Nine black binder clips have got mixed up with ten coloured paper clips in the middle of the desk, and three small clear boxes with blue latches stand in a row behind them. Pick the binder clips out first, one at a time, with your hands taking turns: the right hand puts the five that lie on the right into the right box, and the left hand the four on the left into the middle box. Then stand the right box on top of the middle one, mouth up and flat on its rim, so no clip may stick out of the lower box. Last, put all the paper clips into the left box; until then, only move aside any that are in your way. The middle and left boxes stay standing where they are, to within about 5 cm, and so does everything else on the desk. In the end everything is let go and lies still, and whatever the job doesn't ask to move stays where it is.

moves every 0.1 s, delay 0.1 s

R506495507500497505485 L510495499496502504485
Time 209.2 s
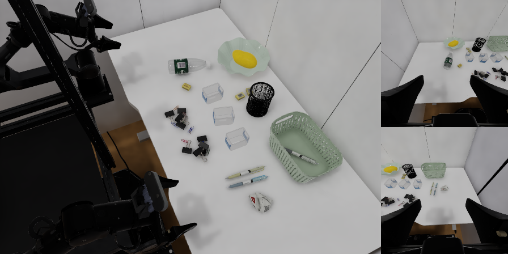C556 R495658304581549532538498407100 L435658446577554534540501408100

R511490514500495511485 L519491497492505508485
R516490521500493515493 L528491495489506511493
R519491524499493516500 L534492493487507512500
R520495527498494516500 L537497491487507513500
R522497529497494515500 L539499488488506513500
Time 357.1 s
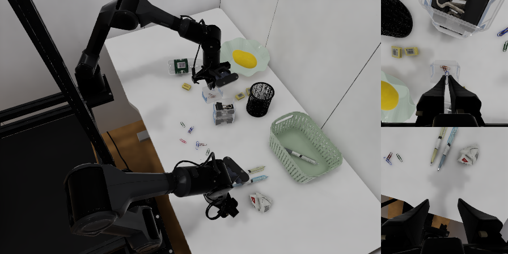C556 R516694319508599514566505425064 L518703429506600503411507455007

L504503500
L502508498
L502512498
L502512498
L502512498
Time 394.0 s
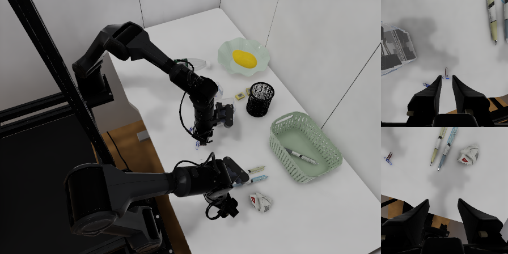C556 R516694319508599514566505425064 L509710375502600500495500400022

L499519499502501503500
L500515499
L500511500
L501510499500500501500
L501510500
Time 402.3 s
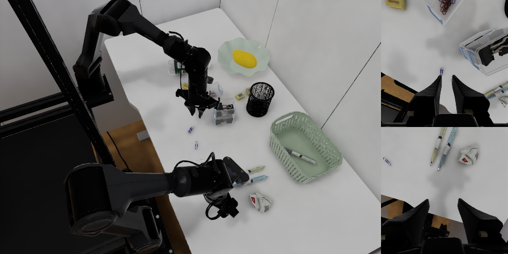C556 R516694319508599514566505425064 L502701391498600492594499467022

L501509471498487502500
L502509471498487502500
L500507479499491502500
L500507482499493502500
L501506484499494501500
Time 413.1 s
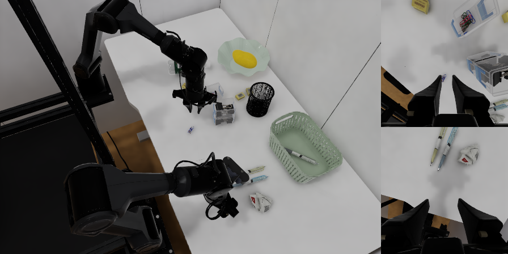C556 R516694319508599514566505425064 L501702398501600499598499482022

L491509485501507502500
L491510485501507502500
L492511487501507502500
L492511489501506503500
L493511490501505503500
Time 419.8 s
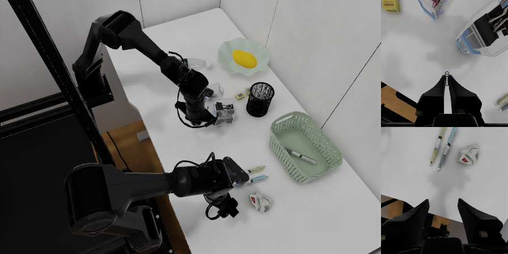C556 R516694319508599514566505425064 L503705388504599511589502454007

L500498499
L500498500
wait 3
L503496514499506501500
L505493529498513501500
L504494528499513501500
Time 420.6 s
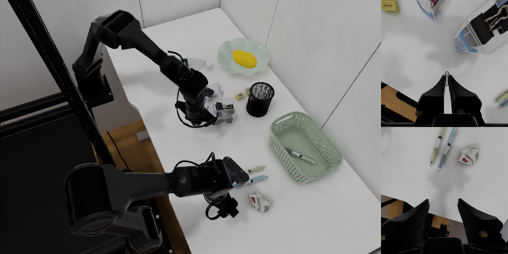C556 R516694319508599514566505425064 L503703392503599510585502447007

L507495533499514501500
L509496535498516501500
L507498528498514501500
L510498531498515501500
L513499535499516501500
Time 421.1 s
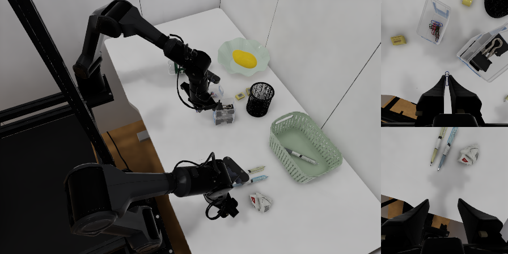C556 R516694319508599514566505425064 L506701404503600507575503434007

L511499528499514500500
L514499531499515500500
L518499533498516499500
L517499528498514499500
L519503530498514500500
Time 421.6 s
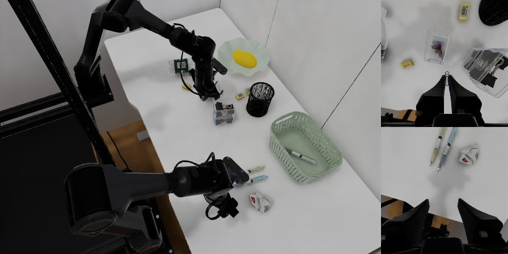C556 R516694319508599514566505425064 L512700418504600504558501419007

L521506533499515501500
L519508529499515501500
L513508523499511501500
L508507517499508502500
L505510509499505502500
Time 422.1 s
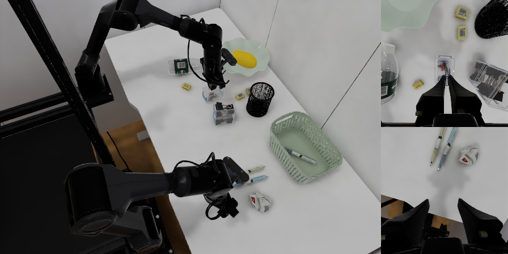C556 R516694319508599514566505425064 L518701427505600501546499411007

L502514504500503502500
L500520502
L501523501
L500524502
L500523502
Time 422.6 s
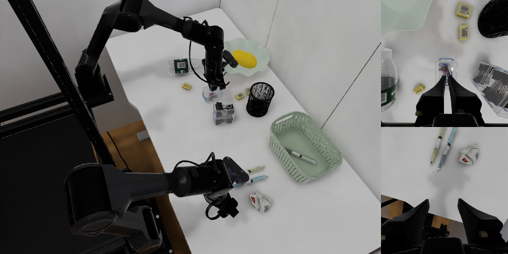C556 R516694319508599514566505425064 L519706427503600501544500410007

L500517502500500500506
L500512502500500500506
L500509502
L500508502
L500507502
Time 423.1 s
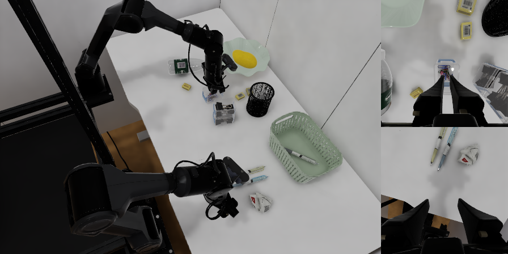C556 R516694319508599514566505425064 L519708427503600501544499410012

L500506502
L499504502
L499502501
L498482500
L497462500500501499500
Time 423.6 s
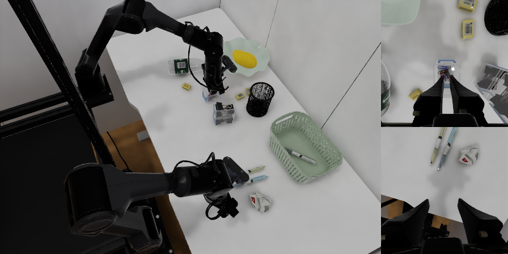C556 R516694319508599514566505425064 L518710427503600501544500410012

L482451494500507495500
L467446489500513490500
L460456486501516488500
L462468483502517487500
L470477486502514488500
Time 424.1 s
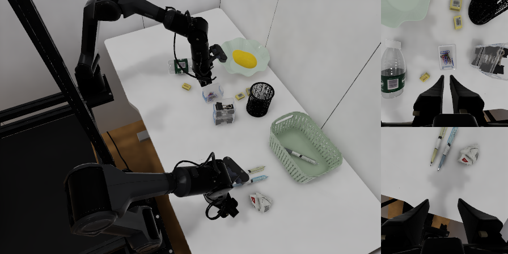C556 R516694319508599514566505425064 L506693424512599500530496405012

L470482487503514488540
L471486489503514488540
L473488489503513489533
L484490493503509492514
L487492494503507493505
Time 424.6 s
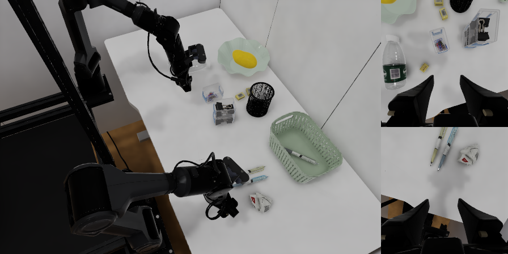C556 R516694319508599514566505425064 L493689419524597500512497401060

L488494494502507493500
L487495494502506493500
L489495495502505494500
L492494496501504494500
L494494496501504495500
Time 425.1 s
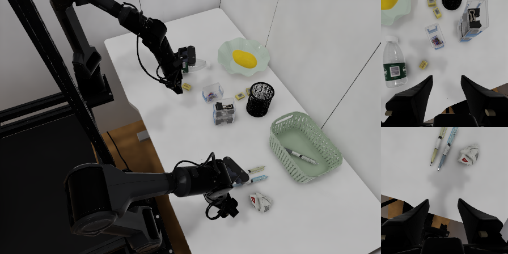C556 R516694319508599514566505425064 L488689418529596500505499400060

L494494496501503495500
L494495496501503495500
L494495496501503495500
L497495497500502496500
L500494498500501497500
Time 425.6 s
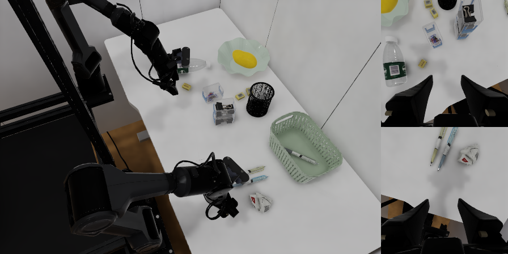C556 R516694319508599514566505425064 L484689417533595500500500400060

L501494499
L501494499
L501494499
L501494499
L501496499
L501498500
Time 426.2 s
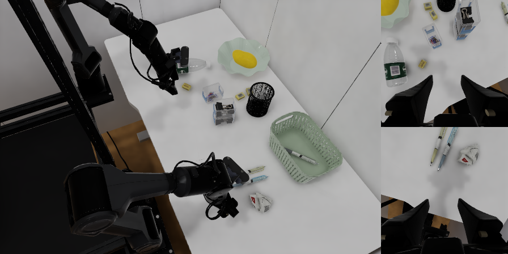C556 R516694319508599514566505425064 L485688416534594500500500400060

hold
hold
hold
hold
hold
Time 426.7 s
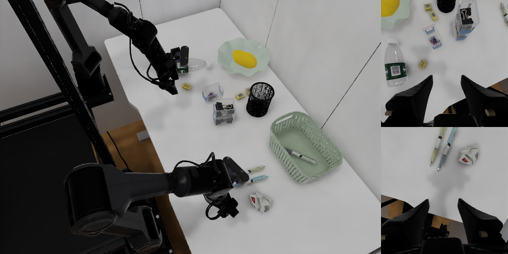C556 R516694319508599514566505425064 L485688416534594500500500400060

hold
hold
hold
hold
hold
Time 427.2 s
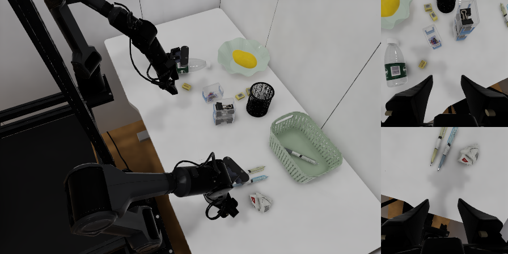C556 R516694319508599514566505425064 L485688416534594500500500400060

hold
hold
hold
hold
hold
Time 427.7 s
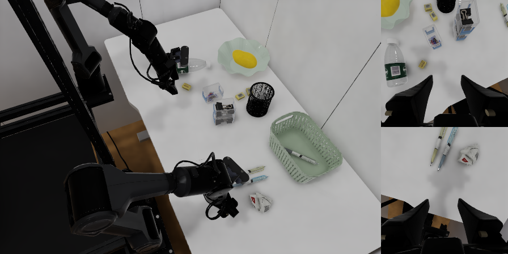C556 R516694319508599514566505425064 L485688416534594500500500400060

done
